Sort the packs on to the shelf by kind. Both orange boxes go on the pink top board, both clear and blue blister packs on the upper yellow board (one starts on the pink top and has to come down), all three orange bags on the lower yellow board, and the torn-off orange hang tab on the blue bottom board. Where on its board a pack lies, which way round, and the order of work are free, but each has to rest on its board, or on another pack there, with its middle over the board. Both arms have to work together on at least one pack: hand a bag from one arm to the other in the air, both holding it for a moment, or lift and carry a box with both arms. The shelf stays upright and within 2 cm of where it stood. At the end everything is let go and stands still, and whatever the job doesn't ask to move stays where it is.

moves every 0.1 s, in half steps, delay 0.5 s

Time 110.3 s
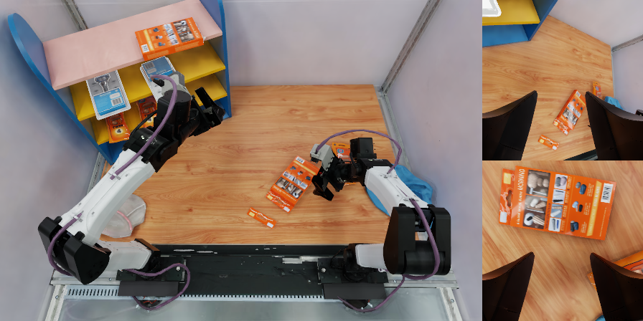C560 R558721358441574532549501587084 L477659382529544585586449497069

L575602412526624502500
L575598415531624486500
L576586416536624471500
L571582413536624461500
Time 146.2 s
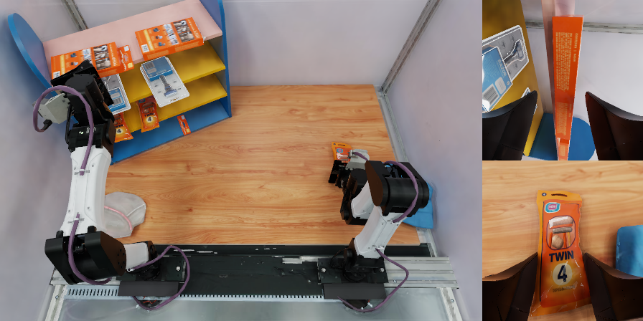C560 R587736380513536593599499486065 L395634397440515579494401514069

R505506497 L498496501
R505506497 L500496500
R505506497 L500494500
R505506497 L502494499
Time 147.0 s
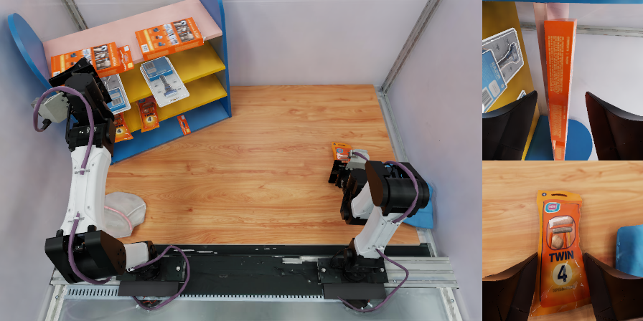C560 R587736380513536593599499486065 L395633397438513578494401511069

R505506497
R505506497
R505506497
R505506497
R505490497 L507502485
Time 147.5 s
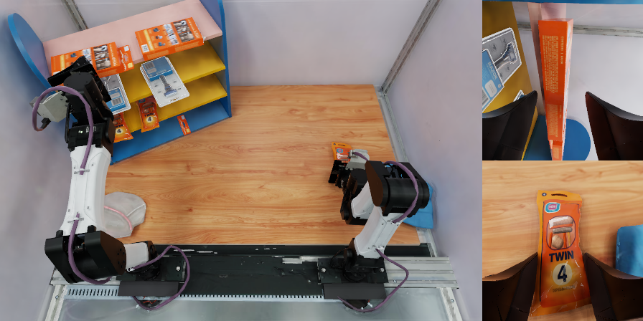C560 R587736380513536593599499486065 L395631397438512578494401510069

R505474497 L514502471
R503434498 L528500445
R502396503 L536502422
R475374513504500502490 L544506402
R452360528508496502490 L544510395492498498500
R401374546517486503490 L534518416488498496500
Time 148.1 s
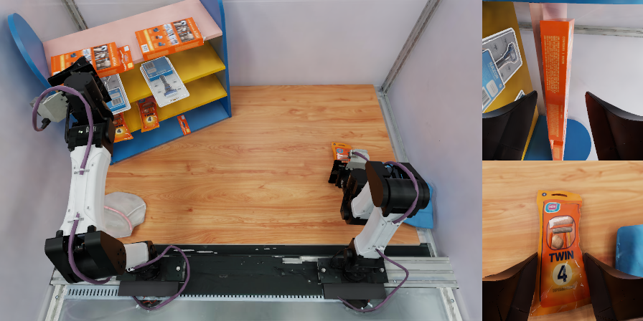C560 R587736380513537592599499487065 L395632397438512578494401511069

R366390556521480505490 L525530437485496496500
R345398560527478508490 L508542473483496497500
R340388571532478512490 L502540492484496499500
R337374578539480514490 L498538504487496499500
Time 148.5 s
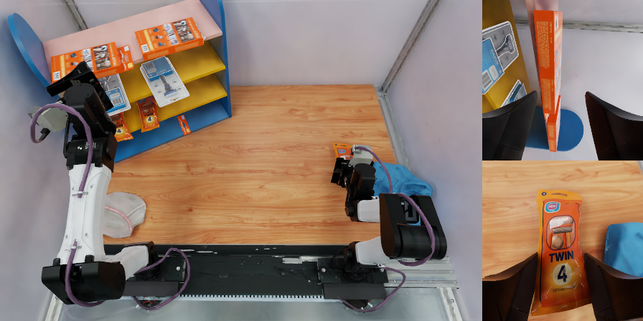C560 R585726376512543590599498488065 L401626385440508579495400506069

R334366580540478519490 L499530506490498500500
R330364578541478521490 L499524506493498500500
R326364575539476522490 L499522506493500500500
R322364573539476524490 L500520507493500500500
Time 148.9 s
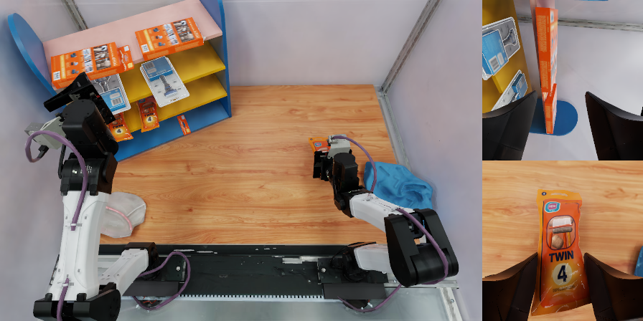C560 R563719379495546589600496508065 L406623373440509579494400506069

R318364571537474526490 L502520506
R316362568535474527490 L501516504
R314362564534470525490 L501512502
R321364564533472526490 L500508500
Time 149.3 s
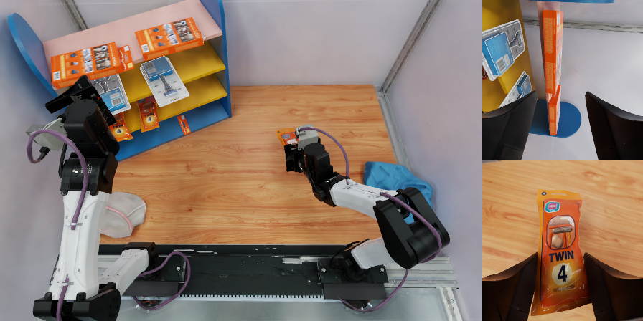C560 R538713385478542588596495527065 L406625373439511578493401508069

R331370565530472526490 L500506500
R374382564528484527490
R412392563527492525490
R448402545524498525490
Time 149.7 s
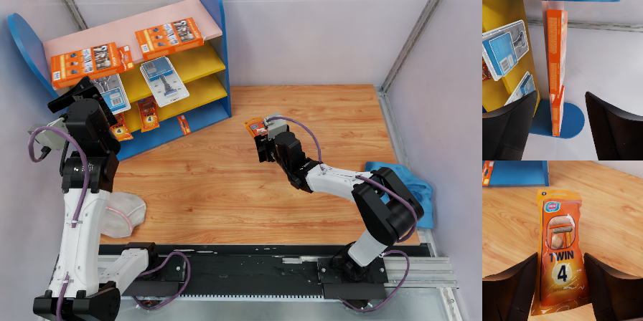C560 R512706392462537585591496542065 L406627374439513578493401511069

R465402534524500525490
R474400525524502525490
R476398526525502526490
R476396526525502526490
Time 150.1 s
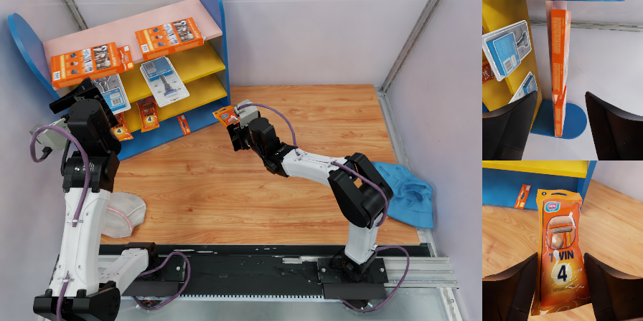C560 R491701399451533580584496554065 L406628374439514578493401512069

R476396526525502526490
R478400525524502525490
R482416520521502524490
R487434513518502519490
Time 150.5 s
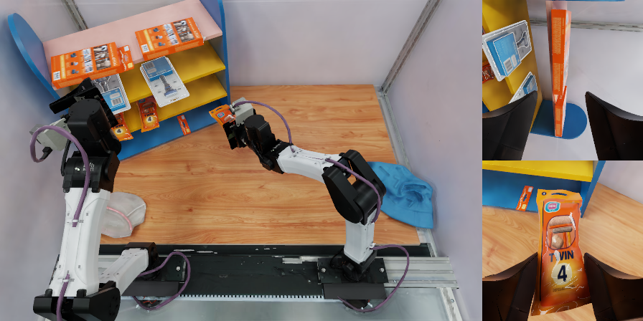C560 R489701401450534579584496555065 L406628374439514578493401512069

R491450508513502515490
R493460505511502512490
R495468503508502509490
R497476499506500505490
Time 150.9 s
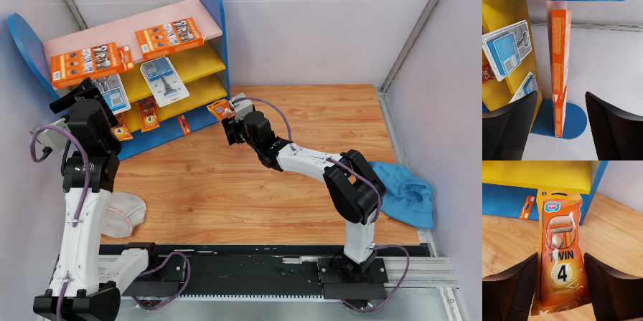C560 R487696403449529581584497555065 L406628374439514578493401512069

R499484498
R501490497
R501494497
R501494497
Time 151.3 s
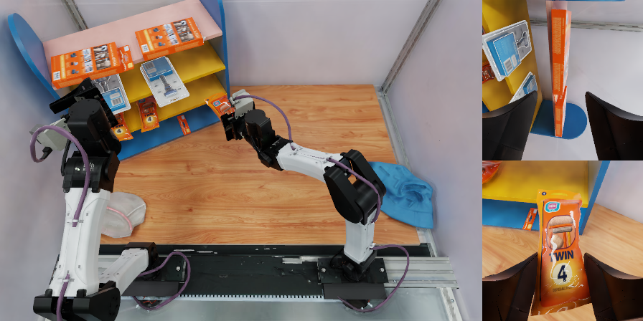C560 R486691404447522582584499554065 L406628374439514578493401512069

R502496499
hold
hold
R503504501
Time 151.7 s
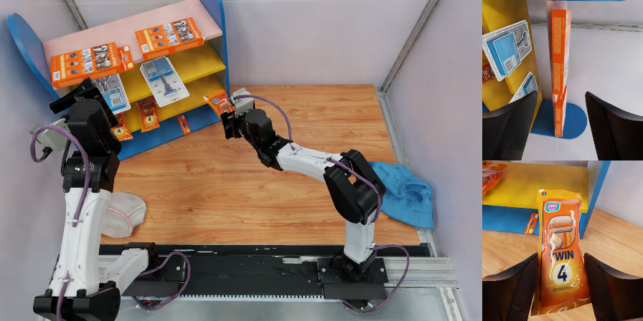C560 R485690405447520582584499554065 L406628374439514578493401512069

R503506501
R503506501
R503506501
R503506501
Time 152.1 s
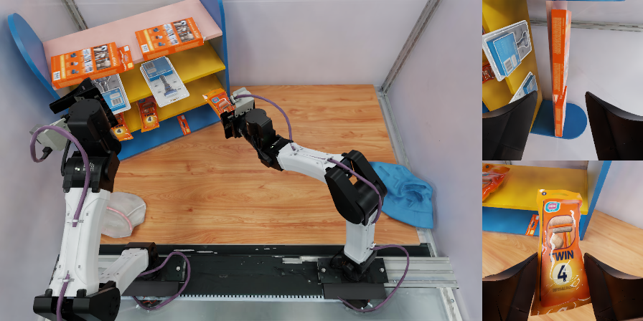C560 R485688404447519582584499554065 L406628374439514578493401512069

R493506515
R485506527
R464508561
R447530589495502496490
R438568611489500491490
R434590616485500489490
R444584609488500489490
R452582596488498489490
R460592576485496489490
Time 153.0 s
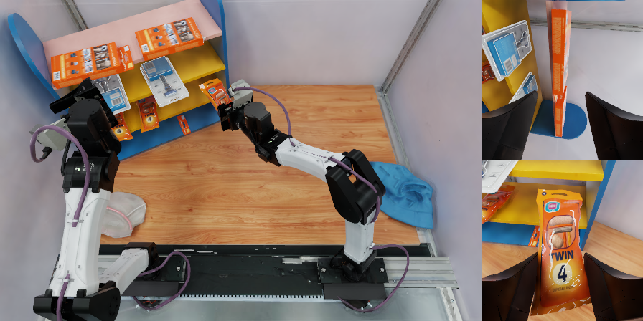C560 R480678410446511584584500554065 L406628374439514578493401512069

R464604564484496487490
R474618547484496487490
R480626535484496487490
R490624521484496487490
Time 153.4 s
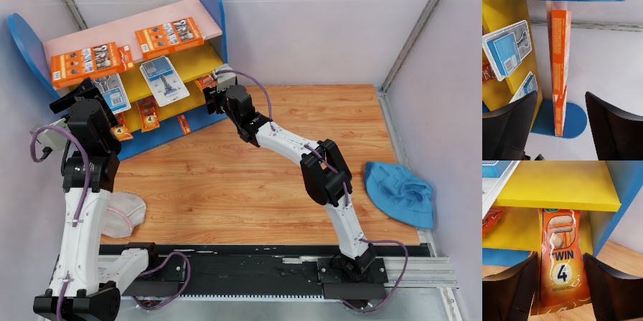C560 R470681426448511585585500552065 L406628374439514578493401512069

R496612515485496489490
R501590512489496491490
R501570509490496492490
R501562509493496493490
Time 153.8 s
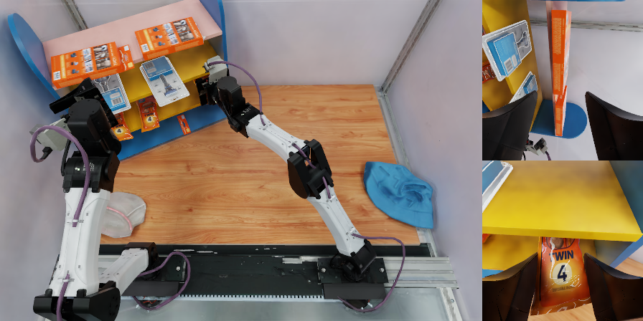C560 R464685436448511585585500552065 L406628374439514578493401512069

R501562509493496493490
R502564506491496494490
R503566508491496494490
R503562508493498493490
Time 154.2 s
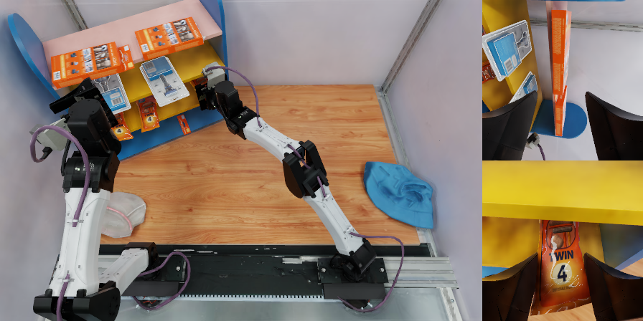C560 R463692437448515584585500553065 L406628374439514578493401512069

R501548504494498495490
R500524500
R498504497
R499504496
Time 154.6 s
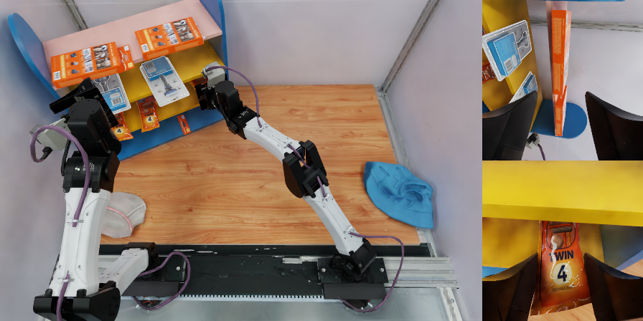C560 R463693437448516584585500553065 L406628374439514578493401512069

R499504496
R501504497
R502504499
R502504499
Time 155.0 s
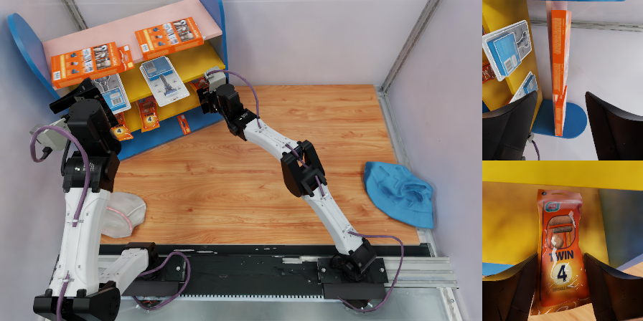C560 R464700439447519583584500554065 L406628374439514578493401512069

R502504499
hold
R502504499
R502504499
R502504499
hold
R501504497
hold
R502504499
hold
R502504499499500498526
R502502499499500498526
R501502497499500498525
R499504498
R498504497
R499502498
R498502497
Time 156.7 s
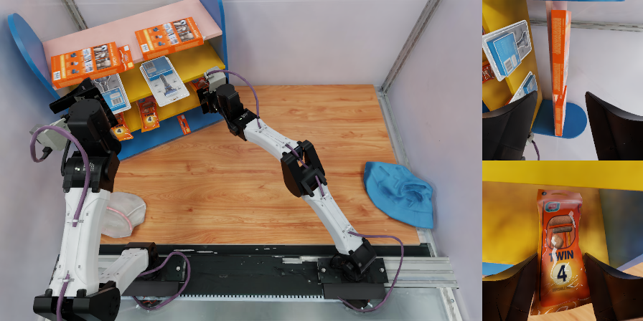C560 R464699439448519583585499553087 L406628374439514578493401512069

hold
R498502497
hold
R499502498
hold
R498502497
R498502497
hold
R498502497
R498502497
R498502497
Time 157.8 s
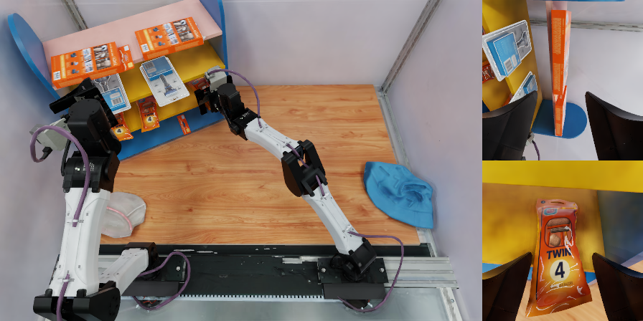C560 R465699439448519583585499553090 L406628374439514578493401512069

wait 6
R504488492
R509472484
R534456447
R556438416
R574424389506500505500
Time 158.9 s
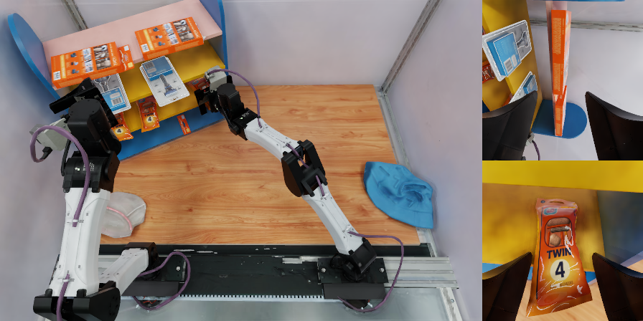C560 R465699439448519583585499553090 L406628374439514578493401512069

R575390393516502516500
R553358429528504527500
R534344465535506534500
R509358503535506534500
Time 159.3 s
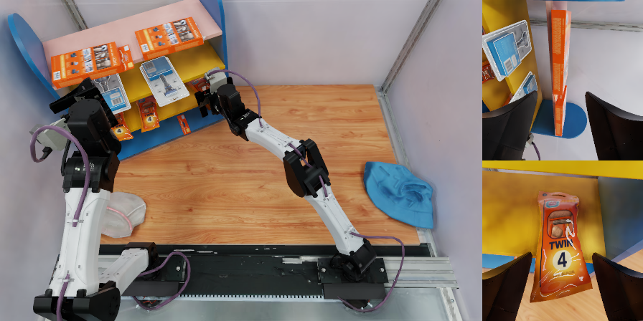C560 R467701433448526582584498554090 L406628374439514578493401512069

R502392521530508530500
R498414528525508526500
R499422527524506525500
R498422528524506525500
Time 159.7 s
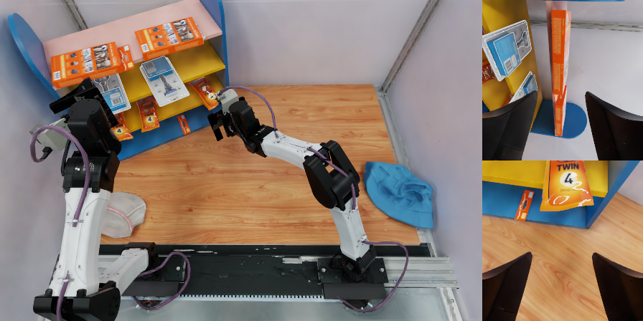C560 R480700411448537577582496557090 L406628374439514578493401512069

R498422528524506525500
R496422527524506525500
R498428526522506521500
R499436520520504518500
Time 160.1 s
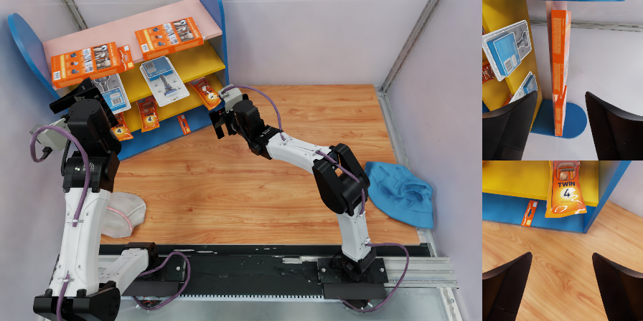C560 R480697410448534578582496557090 L406628374439514578493401512069

R499448516516504516500
R498456511513502513500
R497468507508500509500
R499484503505500504500
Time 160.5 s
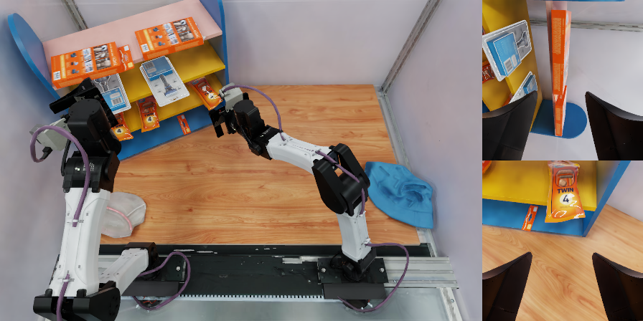C560 R480694411448530580583497556090 L406628374439514578493401512069

hold
R500506500
R500510500
R500510500
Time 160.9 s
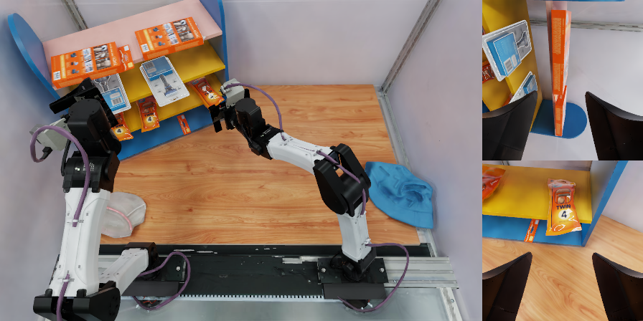C560 R479688412447521582584499554090 L406628374439514578493401512069

R500510500
R500510500
R500508500
R500508500
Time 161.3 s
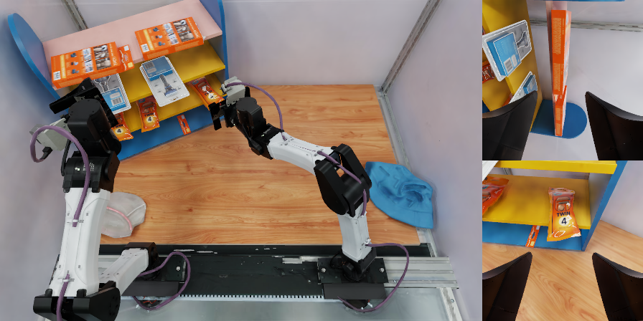C560 R479686413447518583584500554090 L406628374439514578493401512069

R500508500
R500508500
R500508500
R500508500
R500508500
R499508498
R499506498
R499506498
R499504498
R499504498
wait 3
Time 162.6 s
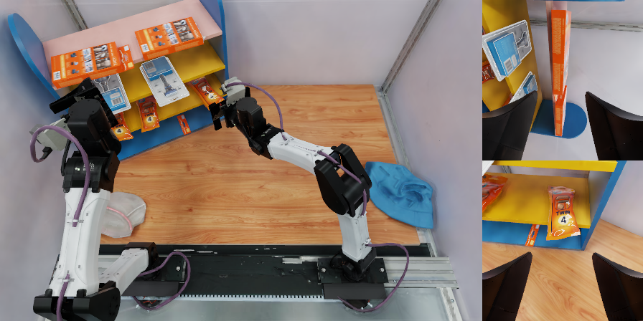C560 R479686413447519583584500554090 L406628374439514578493401512069

hold
hold
hold
hold
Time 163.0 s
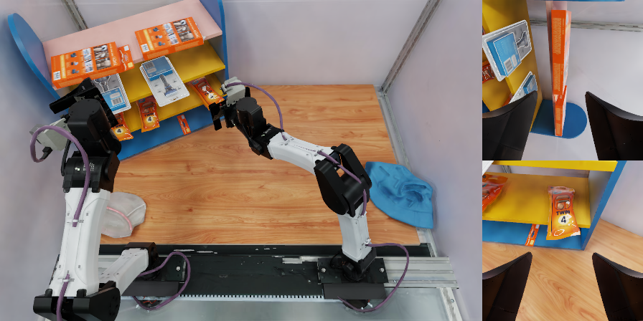C560 R479686413447519583584500554090 L406628374439514578493401512069

done
